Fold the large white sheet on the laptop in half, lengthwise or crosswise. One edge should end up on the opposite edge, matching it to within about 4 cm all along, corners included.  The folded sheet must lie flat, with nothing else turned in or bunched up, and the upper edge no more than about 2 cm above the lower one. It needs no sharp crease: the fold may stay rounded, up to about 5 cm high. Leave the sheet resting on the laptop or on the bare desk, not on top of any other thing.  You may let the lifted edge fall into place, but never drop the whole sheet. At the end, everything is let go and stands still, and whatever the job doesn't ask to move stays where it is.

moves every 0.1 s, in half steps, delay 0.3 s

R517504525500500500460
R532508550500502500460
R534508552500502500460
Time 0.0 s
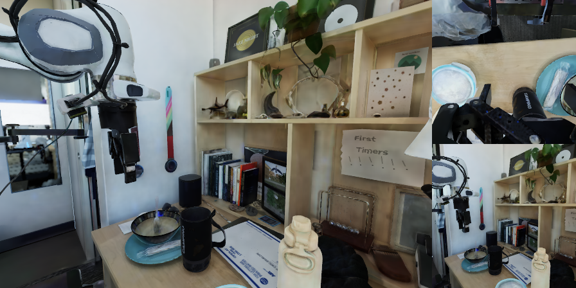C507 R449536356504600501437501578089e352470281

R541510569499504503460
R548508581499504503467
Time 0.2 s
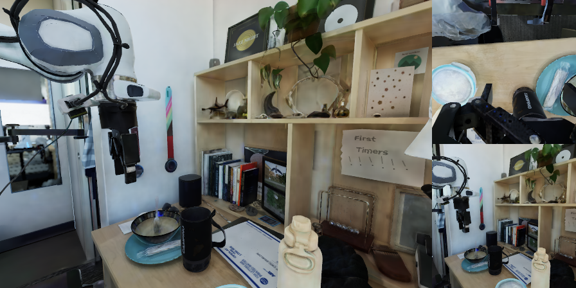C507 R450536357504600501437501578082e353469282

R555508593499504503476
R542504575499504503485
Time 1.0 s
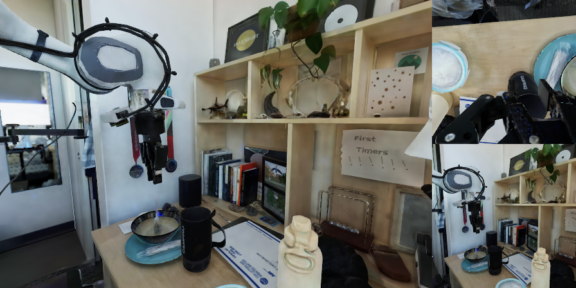C507 R461541374504600501438502578035e369458295

R553514592502506503500
R542510575502506503500
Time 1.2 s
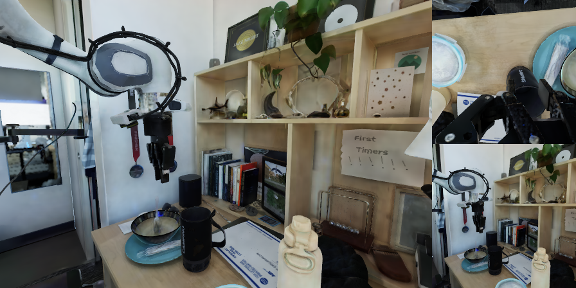C507 R464542378503600500438502579035e374455300

R544516578501506502500
R546518582501506502500
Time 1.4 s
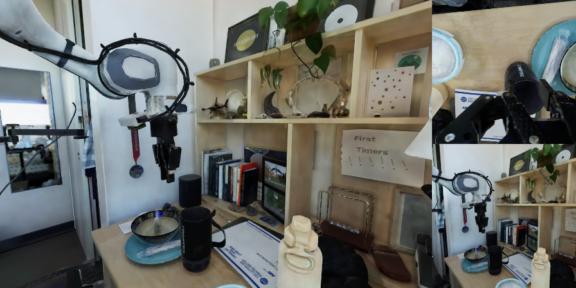C507 R467543383503600500439502579035e378454303

R552522590501506502500
R541516573
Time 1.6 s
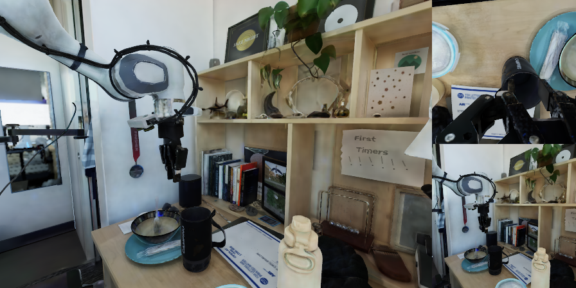C507 R470544388503600500439502579035e383453308

R545520576
R549524578
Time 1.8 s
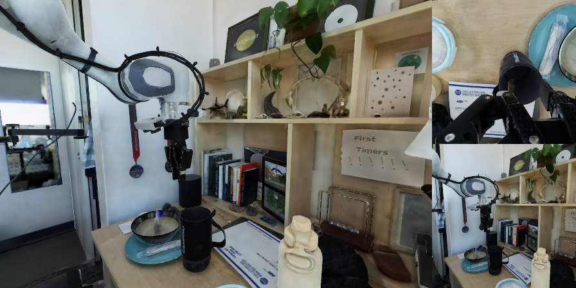C507 R472546391503600500440502580035e386452310

R554526587503506501500
R542520570
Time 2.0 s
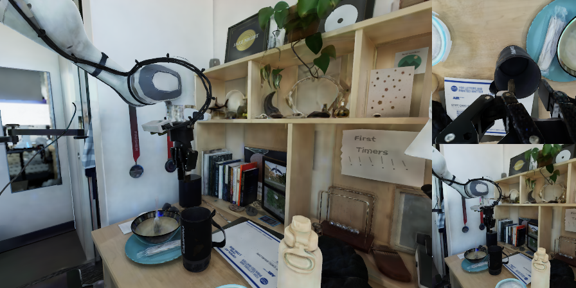C507 R475547396502600500440501580035e390452315

R545526571
R548530576500506500500
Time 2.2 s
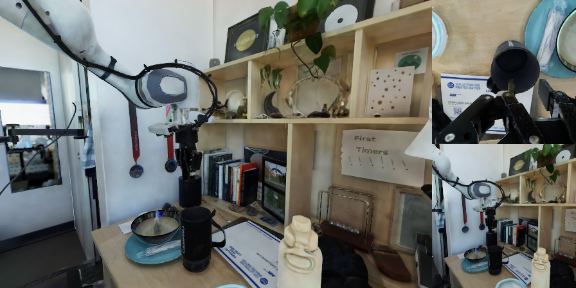C507 R479550401502600500440501580035e396452319

R553534585500506500500
R543526568
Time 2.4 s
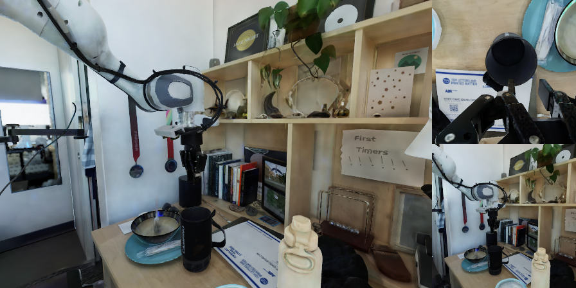C507 R482552406501600500441501581035e400453323

R547534567
R551538570
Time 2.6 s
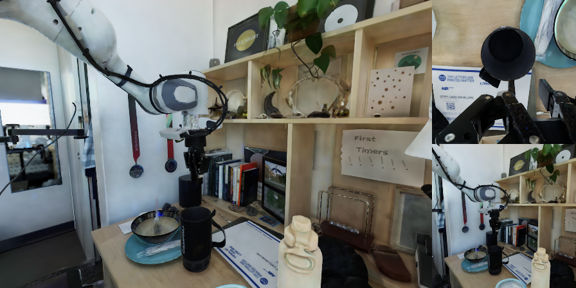C507 R484554410501600500442500581035e404454327

R555544577499506498500
R544534562
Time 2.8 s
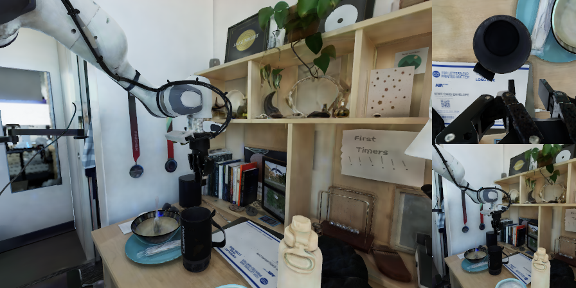C507 R487557414500600500442500582035e408455331

R547540563
R550546564
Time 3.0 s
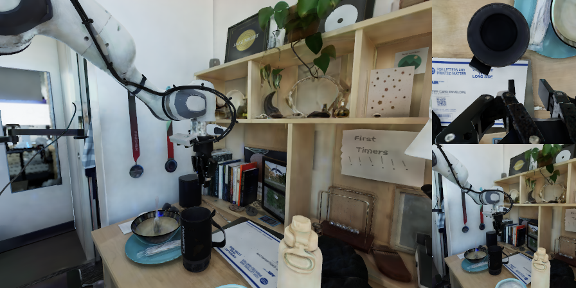C507 R490559418500600501443499582035e412457334

R554552570499506498500
R543542556
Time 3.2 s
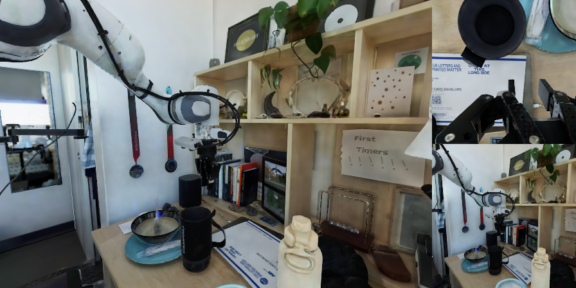C507 R492563422499600500443499582035e416459338

R543550556
R543554556
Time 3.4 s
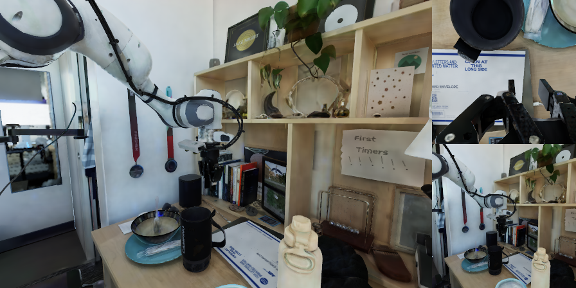C507 R495566426499600500444499583035e419462341

R543554556
R539550549
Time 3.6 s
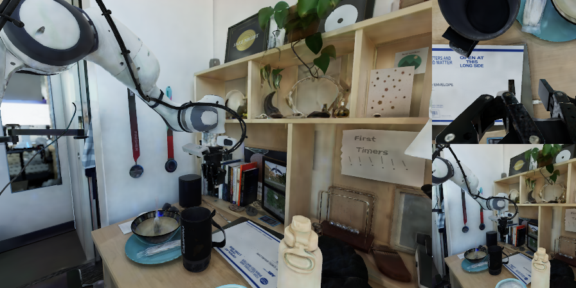C507 R497570429498600500444499583035e423465345

R535546542
R530538535
